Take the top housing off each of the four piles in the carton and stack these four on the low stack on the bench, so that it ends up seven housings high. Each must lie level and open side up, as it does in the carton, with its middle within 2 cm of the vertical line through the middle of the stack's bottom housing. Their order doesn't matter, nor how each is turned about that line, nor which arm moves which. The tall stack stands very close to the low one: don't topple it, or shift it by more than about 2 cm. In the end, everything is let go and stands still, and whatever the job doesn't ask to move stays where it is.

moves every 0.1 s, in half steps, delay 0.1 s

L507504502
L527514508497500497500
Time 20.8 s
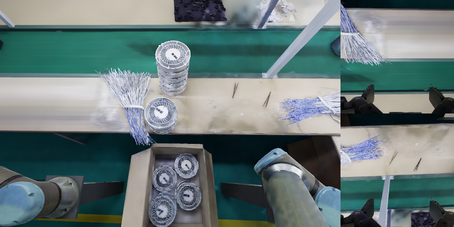C568 R630591326500589545400497505088 L368588330499587548400498502088

L555532517494500497500
L584550522492500494500
L614566521489500494500
L638576514487500493500
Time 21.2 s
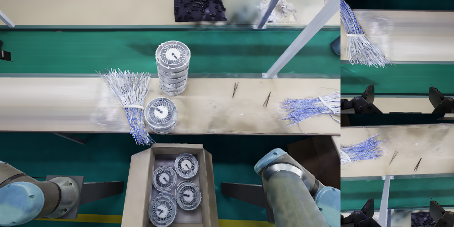C568 R630591326500589545400497505088 L378594333501589545400501502088

L658586503486500497500
L669594488487500498500
L676600470487500498500
L675602451489500500500
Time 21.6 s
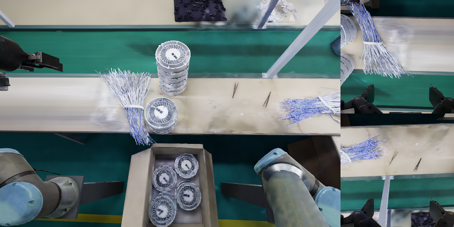C568 R630591326500589545400497505088 L406609333504593538400504501088

L671600433491500503500
L659598420494500506500
L643592410
L624586404
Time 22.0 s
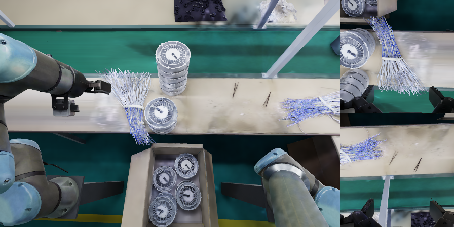C568 R630591326500589545400497505088 L436627321502594533400502501088

L604576403500500503500
L584568411
L564554425503500503500
L544540442
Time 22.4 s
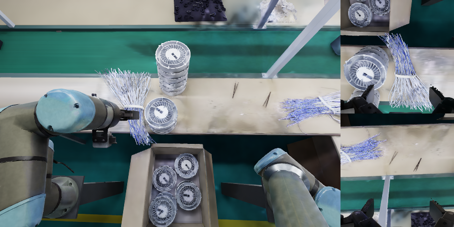C568 R630591326500589545400497505088 L455640304501595533400501501088

L525524462
L512512483
L504504496
hold
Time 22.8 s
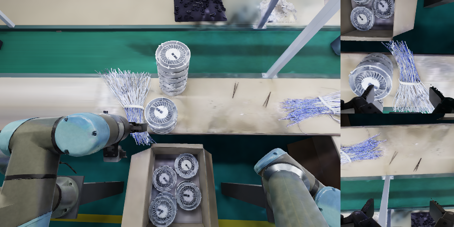C568 R630591326500589545400497505088 L459645298501594534400500501088

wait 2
L504502499
L517510498
L540520495499502501500
L562534493496502501500
L581550489493502501500
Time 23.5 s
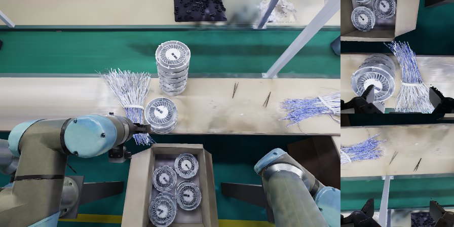C568 R630591326500589545400497505088 L463647298500594533400500501088

L592568486492502500500
L605586485490504501500
L612604484490504501500
L618624481489504503500
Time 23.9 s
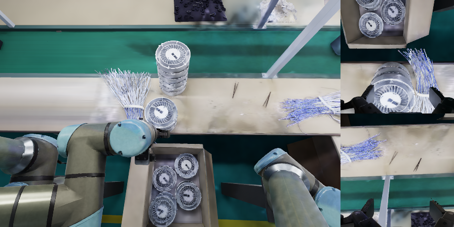C568 R630591326500589545400497505088 L481660295501596528400500503088

L614644480487502501500
L609664475487504501500
L598684475487504501500
L585698474487504501500
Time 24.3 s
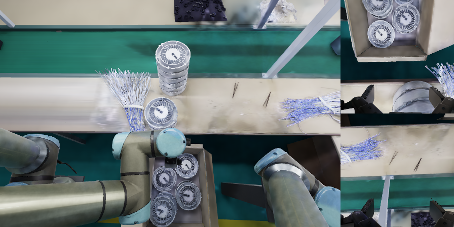C568 R630591326500589545400497505088 L501686291501598521400500505088

L568710473486504503500
L549716473486504503500
L529720472487504501500
L509714472487504501500
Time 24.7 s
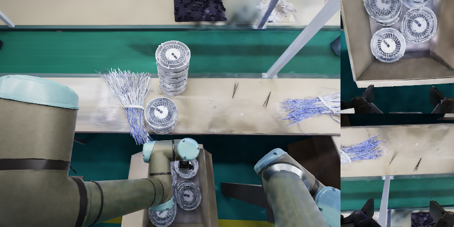C568 R630591326500589545400497505088 L513723286500599513400499508088

L492708472487504501500
L478694471487504501500
L464678474490502501500
L457658475492502500500
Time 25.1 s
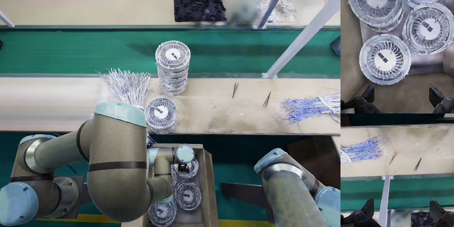C568 R630591326500589545400497505088 L512760281500600505401500510088

L455634479493502501500
L458608482493502501500
L466578488
L478548491
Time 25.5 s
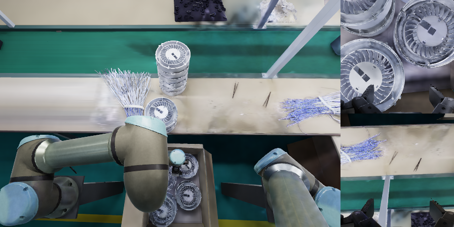C568 R630591326500589545400497505088 L504783278500600501401500511088

L490522496
L497506497
hold
hold
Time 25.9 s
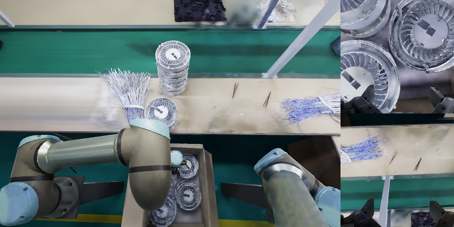C568 R630591326500589545400497505088 L502787277500600501401500512088

hold
L500502500499500499460
L499502499499500499460
L499502499499500499460
L500502497500500500460
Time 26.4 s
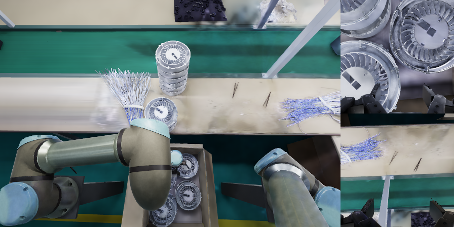C568 R630591326500589545400497505088 L502787277500600500401500512062

L501502499500500500461
L503504497500500500468
L501502499500500500481
L501504499
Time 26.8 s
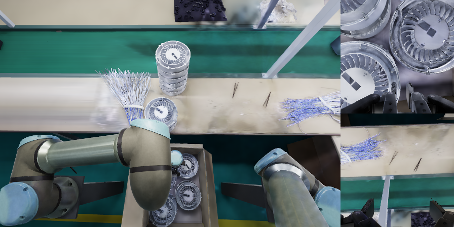C568 R630591326500589545400497505088 L503788277500600500401500512017

L500502497
L500504497
hold
L501502499
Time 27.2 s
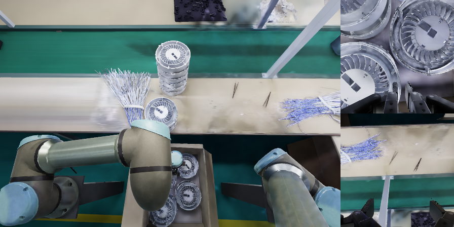C568 R630591326500589545400497505088 L503788276500600500401500512015

L503502500
L501504499
L501506499
L500506500
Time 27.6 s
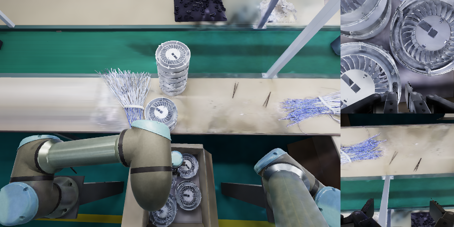C568 R630591326500589545400497505088 L503789276500600500401500512015

L503506500
L500506500
L500506500
L499506501
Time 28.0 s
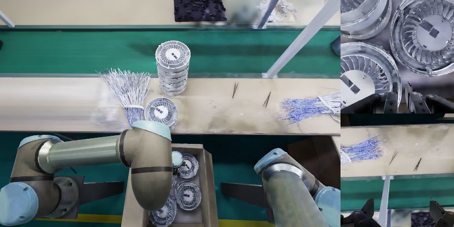C568 R630591326500589545400497505088 L503790276500600500401500512015

L500506500
L501506501
L500506500
L501506501
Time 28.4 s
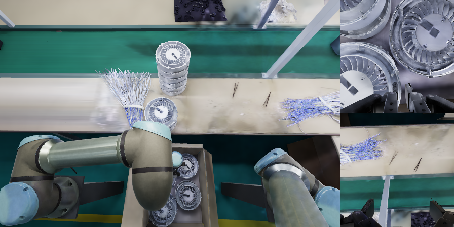C568 R630591326500589545400497505088 L503791276500600500401500512015

L500506500
L500504500
L500504500
L500506500
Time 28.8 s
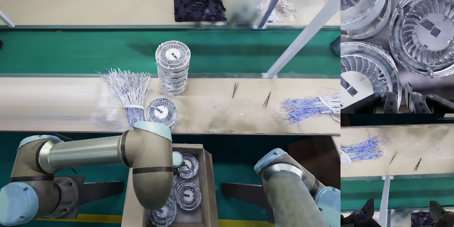C568 R630591326500589545400497505088 L503792276500600500401500512015

L500506500
L500506500
L501504501500500500485
L501506501500500500485
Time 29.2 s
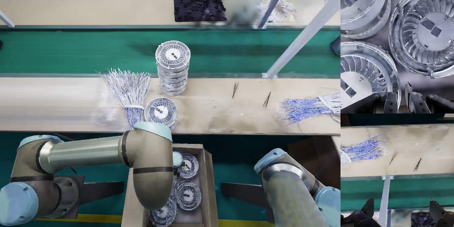C568 R630591326500589545400497505088 L503792276500600500401500512015

L500504500500500500486
hold
hold
hold
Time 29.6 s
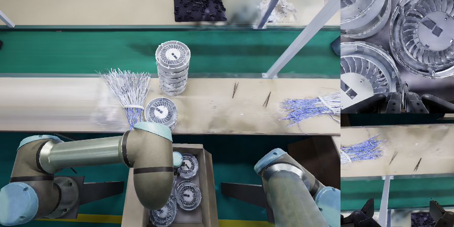C568 R630591326500589545400497505088 L503793276500600500401500512005

L499484499
L500468497
L497438489
L499420482
L495398466500496500496
